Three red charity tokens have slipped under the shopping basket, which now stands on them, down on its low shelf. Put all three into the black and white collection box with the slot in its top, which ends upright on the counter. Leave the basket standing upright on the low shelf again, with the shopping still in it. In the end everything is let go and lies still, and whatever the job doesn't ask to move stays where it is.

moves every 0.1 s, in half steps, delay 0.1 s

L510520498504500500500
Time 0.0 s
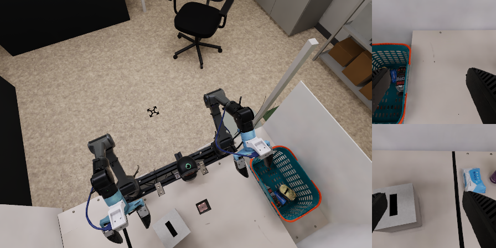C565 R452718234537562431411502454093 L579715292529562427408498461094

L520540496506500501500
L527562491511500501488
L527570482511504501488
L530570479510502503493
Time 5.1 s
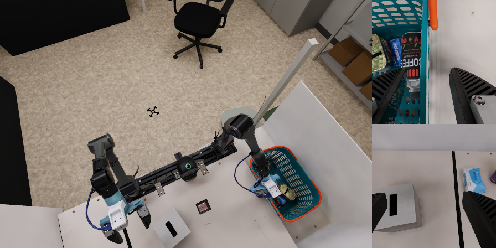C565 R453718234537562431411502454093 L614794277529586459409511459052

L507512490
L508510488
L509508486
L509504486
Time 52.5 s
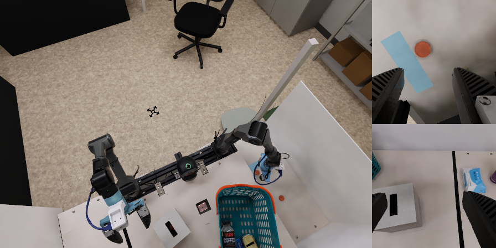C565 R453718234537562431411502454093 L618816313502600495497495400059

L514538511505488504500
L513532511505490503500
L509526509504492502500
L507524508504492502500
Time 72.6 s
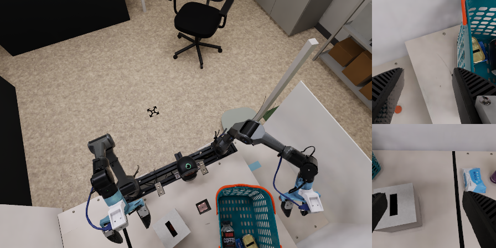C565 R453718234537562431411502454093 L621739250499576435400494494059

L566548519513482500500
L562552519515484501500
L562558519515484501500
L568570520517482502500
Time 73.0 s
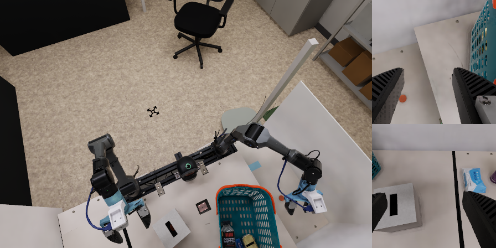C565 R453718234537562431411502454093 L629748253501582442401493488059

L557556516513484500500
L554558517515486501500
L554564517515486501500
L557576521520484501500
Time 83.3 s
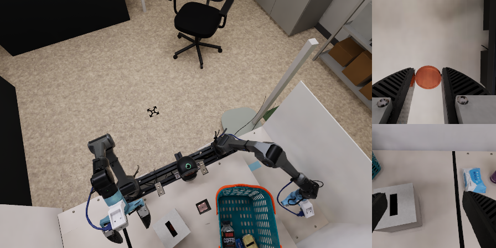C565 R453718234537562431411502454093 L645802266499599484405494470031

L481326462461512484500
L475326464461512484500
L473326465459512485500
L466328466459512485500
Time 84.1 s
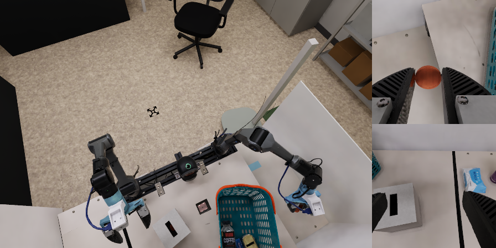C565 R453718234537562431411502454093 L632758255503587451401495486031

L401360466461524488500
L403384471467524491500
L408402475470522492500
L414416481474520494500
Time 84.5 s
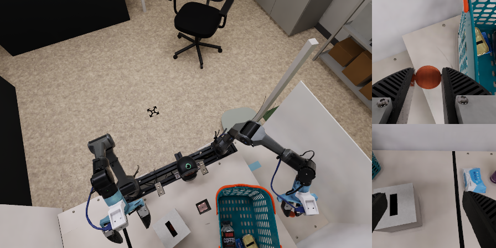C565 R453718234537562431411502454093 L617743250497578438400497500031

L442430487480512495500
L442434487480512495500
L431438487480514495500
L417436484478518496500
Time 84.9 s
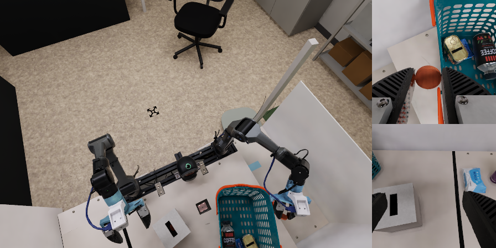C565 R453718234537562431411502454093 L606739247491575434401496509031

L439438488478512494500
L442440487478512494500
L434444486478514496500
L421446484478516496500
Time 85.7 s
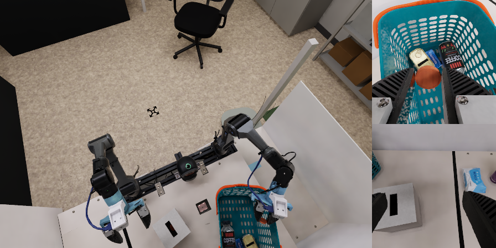C565 R453718234537562431411502454093 L581736243476568431404494528031

L443450490479512497500
L443452490479512497500
L434454490479512499500
L419456488478516500500
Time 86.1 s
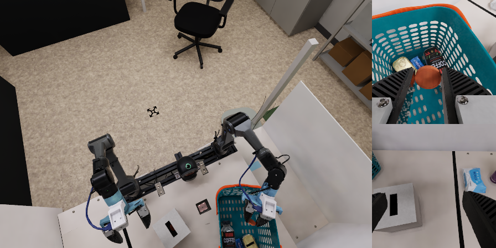C565 R453718234537562431411502454093 L570736242468565431407495537031

L440454491480510499500
L442456492480510499500
L435456491479512501500
L423460490479516503500
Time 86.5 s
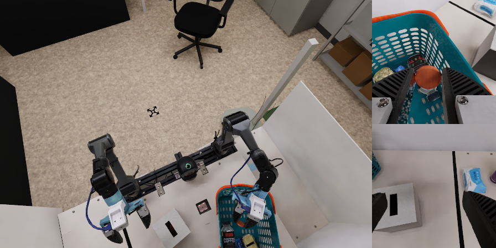C565 R453718234537562431411502454093 L558737241461563432411495546031

L442458492479512501500
L442458492479512501500
L435460491479512501500
L422462491479514503500
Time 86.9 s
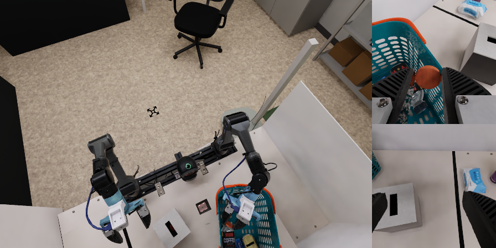C565 R453718234537562431411502454093 L545738240453560435416495555031

L444460493481510502500
L446464492482510505500
L438468490482512505500
L426474489482516505500
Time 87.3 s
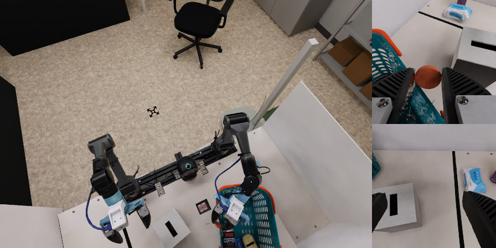C565 R453718234537562431411502454093 L534739240447556437422496562031

L445474489484510506500
L447476490484510506500
L441478489484510506500
L426482489484514506500
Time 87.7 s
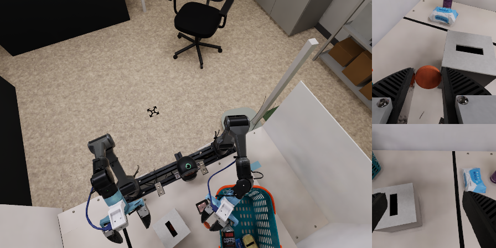C565 R453718234537562431411502454093 L522742240440554441428496570031

L447476490486510506500
L448478488486510506500
L442482487486510506500
L428488488486512506500
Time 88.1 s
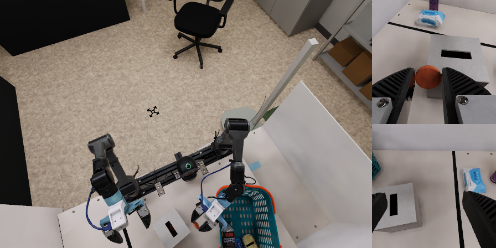C565 R453718234537562431411502454093 L511746240434551446435496576031

L450482489486508506500
L450484489488508507500
L443488488488510507500
L432494489488512507500
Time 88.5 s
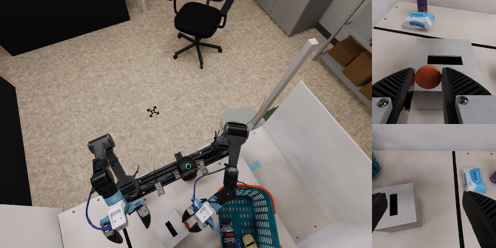C565 R453718234537562431411502454093 L500750239429550450441497581031

L450486489488508507500
L459482485488506507500
L466480479488502507500
L466480479488502507500
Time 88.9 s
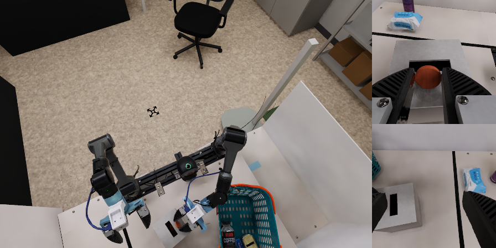C565 R453718234537562431411502454093 L491756240425549455447497585031

L470474479488502507500
L478472481488500506500
L484478479491500505500
L488480479491498505500
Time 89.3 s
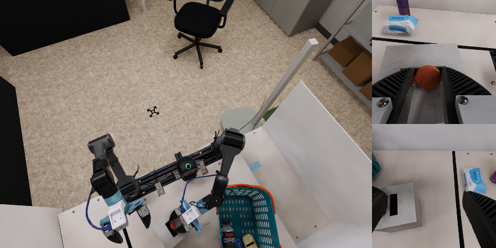C565 R453718234537562431411502454093 L486758239423546456449497586031

L490484480492498503500
L490488480495496502500
L493492479495496502500
L494492480495496502500
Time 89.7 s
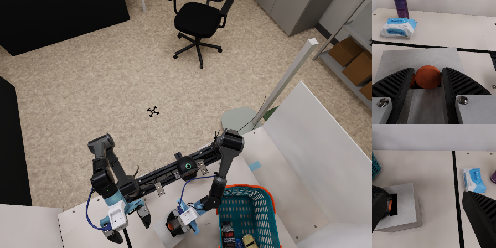C565 R453718234537562431411502454093 L483758238422545456450497586031

L500488482493496501500
L501478485493498501500
L502478487493498501500
L502476487493498501500
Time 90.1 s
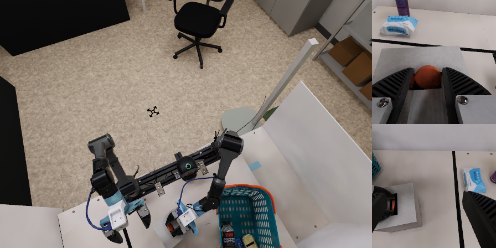C565 R453718234537562431411502454093 L482760237423546456449497586031

L502476487493498501500
L502476487493498501500
L503478490493498501500
L502478492495500502500
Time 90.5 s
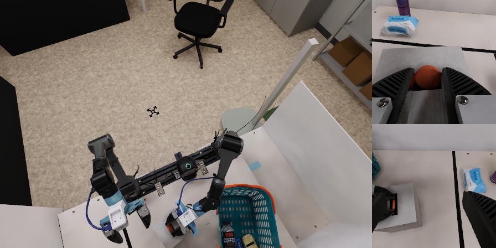C565 R453718234537562431411502454093 L482760236423546455448498586031

L501478494
L500480496
L501488498
L502492501
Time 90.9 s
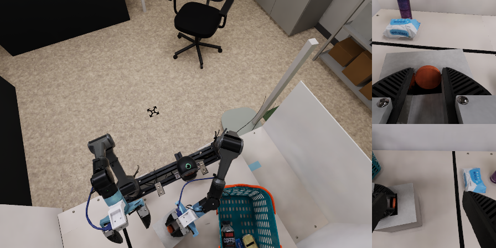C565 R453718234537562431411502454093 L482759235423545454448500586031

L502492501
L501492503
L499494502
L500496500
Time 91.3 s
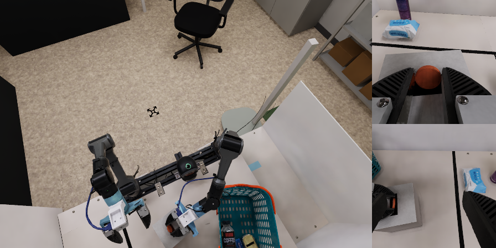C565 R453718234537562431411502454093 L482758235423545455449500586031

hold
hold
hold
hold
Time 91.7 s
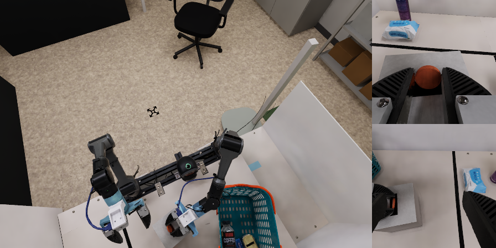C565 R453718234537562431411502454093 L482758235423544455449499586031

L502500501500500500517
L502500501500500500517
L500500500500500500511
hold
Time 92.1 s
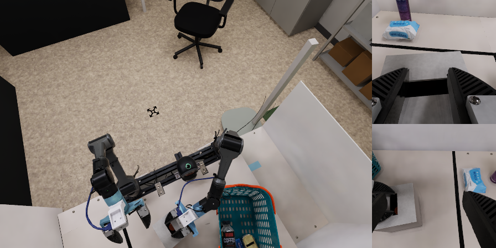C565 R453718234537562431411502454093 L482758235423544454449499586047

hold
hold
hold
hold
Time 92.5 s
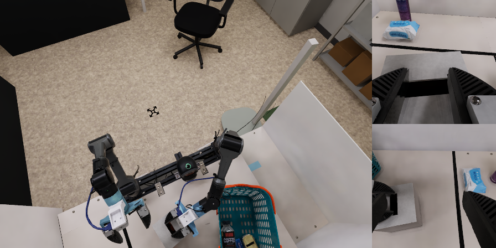C565 R453718234537562431411502454093 L482758235423544454449499586047

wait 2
L514488509
L529476518
L552464516506490496500
L567464512513482491500
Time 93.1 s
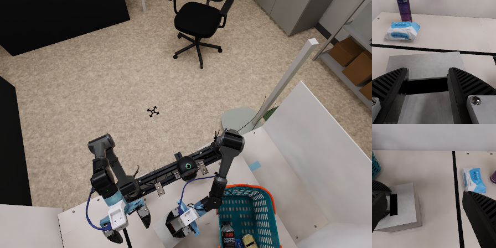C565 R453718234537562431411502454093 L485755237423544454449500586047

L555478506512484493500
L561480498516478490500
L571476492518472486500
L558480490514474489500
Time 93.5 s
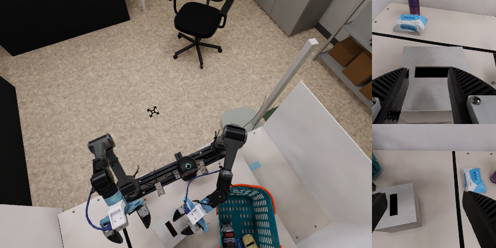C565 R453718234537562431411502454093 L494750239429551452442496581047

L564476491512470488500
L571476492516468485500
L579470493519462485500
L585468494519458485500
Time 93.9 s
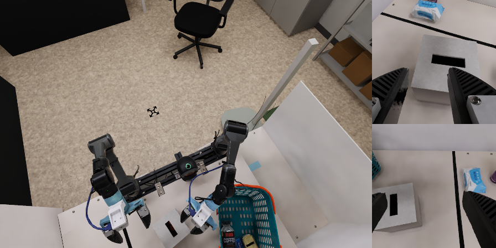C565 R453718234537562431411502454093 L504746238441561447429493571047

L580472499517458484500
L578476500517458484500
L573480500515458483500
L569484500515458483500
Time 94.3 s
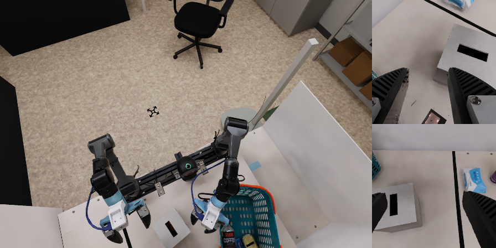C565 R453718234537562431411502454093 L518742238461572443414495551047

L561488503515460483500
L556494503512460484500
L553504501512460484500
L547512498512464484500
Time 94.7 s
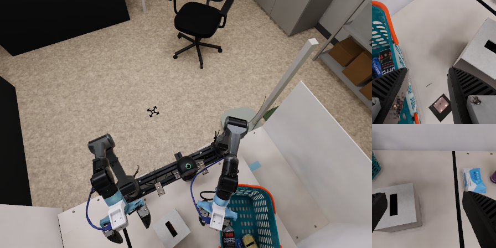C565 R453718234537562431411502454093 L529739239483580443404500530047

L535514497511474487500
L526514497507478490500
L520514496506482492500
L516512494503484493500
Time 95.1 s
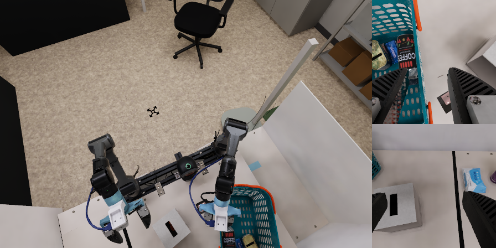C565 R453718234537562431411502454093 L536741240498585447401506513047

L514512494503486493500
L508510493503490493500
L507510495503492493500
L507510495503490493500
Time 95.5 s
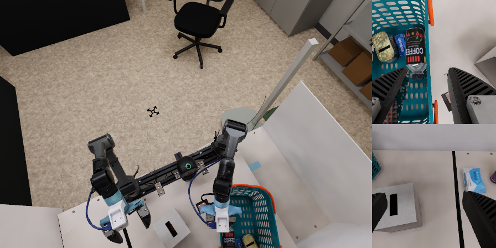C565 R453718234537562431411502454093 L539743240505586449401509505047

L509510495503490495500
L503506493500494496500
L499504493
L495502491
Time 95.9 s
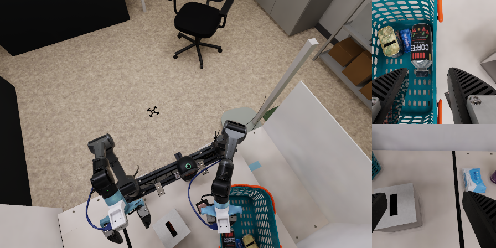C565 R453718234537562431411502454093 L541743241510587452401512500047

L493502492
L493504492
L493504492
L495502493
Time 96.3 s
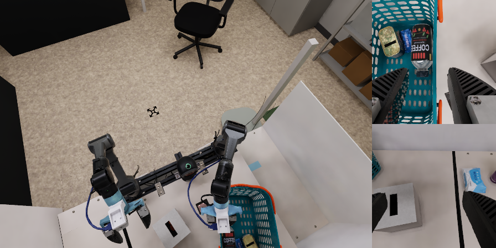C565 R453718234537562431411502454093 L541744240511587452401512500047

L496500494
L496498494
L498498495
hold
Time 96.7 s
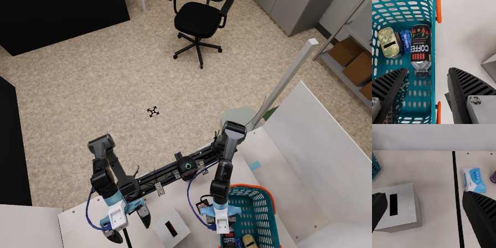C565 R453718234537562431411502454093 L540744240511587451401513500047

hold
hold
hold
L501516489
L502532481
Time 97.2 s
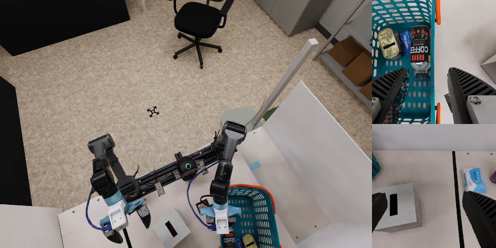C565 R453718234537562431411502454093 L540744239511586451401512500047

L503552470
L507564468
L509550476
L510544478
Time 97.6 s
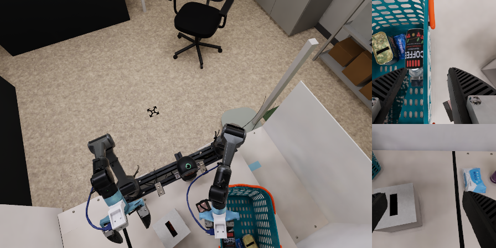C565 R453718234537562431411502454093 L539751235510586450401512502047

L510538480
L509538482
L509536486
L510530489
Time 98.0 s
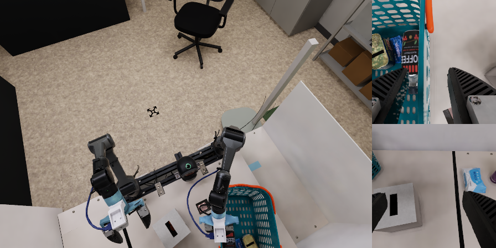C565 R453718234537562431411502454093 L539757231510586450401512502047

L511524492
L510522494
L510522494
L510524494
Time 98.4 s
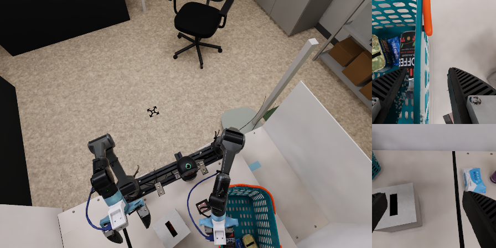C565 R453718234537562431411502454093 L539760229510586450401512502047

L510524494
L510518498
L510512503
L509508504
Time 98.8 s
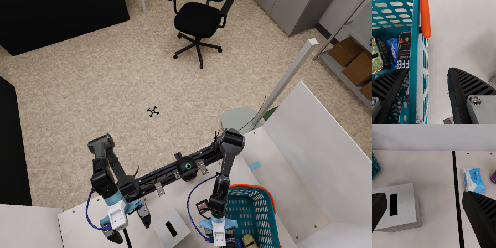C565 R453718234537562431411502454093 L539762228510586450401512502047

L509506504
L509506504502498501460
L509506504502498501460
L507506503502498501466
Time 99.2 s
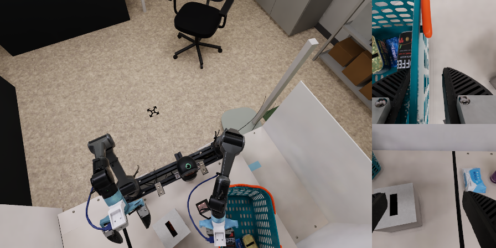C565 R453718234537562431411502454093 L540762228510586450401512501024

L503502504502500501486
L499500502502500501493
L499502502502500501493
L499502502502500501493
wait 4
L502496501499500497493
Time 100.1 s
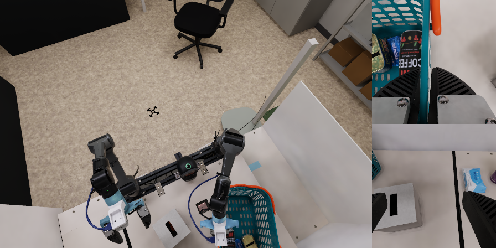C565 R453718234537562431411502454093 L541763228510586451401512501007

L504490497497502496493
L502486496495502496493
L503484495496502494493
L503480493495502493493
L507474490493502492493
L506470487491502491493
L507466486489502490493
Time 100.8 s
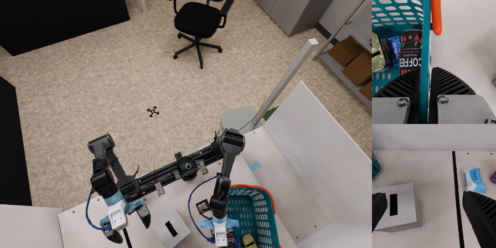C565 R453718234537562431411502454093 L541763228511586451401512500007

L506460487489504490493
L504452487489504490493
L508446488490504493493
L511438492490504493493
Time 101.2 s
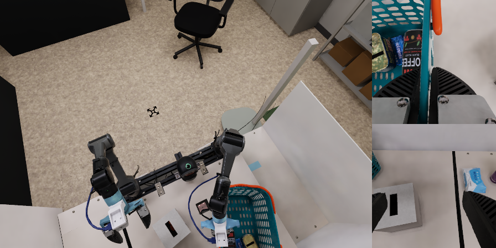C565 R453718234537562431411502454093 L542762228513587452401514498008

L522436500488504492493
L533434505486504491493
L543432512484504492493
L554430517485502490493
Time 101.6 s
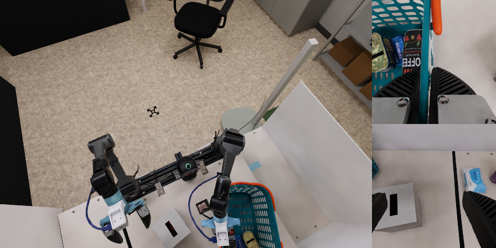C565 R453718234537562431411502454093 L543761230513588454401513497007

L567432523485500490493
L574434527485500490493
L582434528483498490493
L584434529484498488493
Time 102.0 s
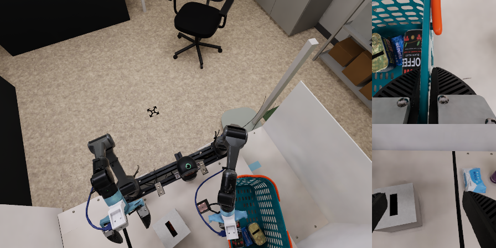C565 R453718234537562431411502454093 L552760237515589457401512490007

L565436513484502488493
L565440513484504488493
L572442517482502487493
L573442520482502487493
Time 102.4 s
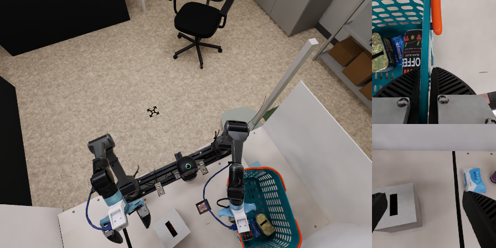C565 R453718234537562431411502454093 L563759244517590459402512484007

L579442520482500487493
L585442521480502486493
L583442518480502486493
L583444518481502484493
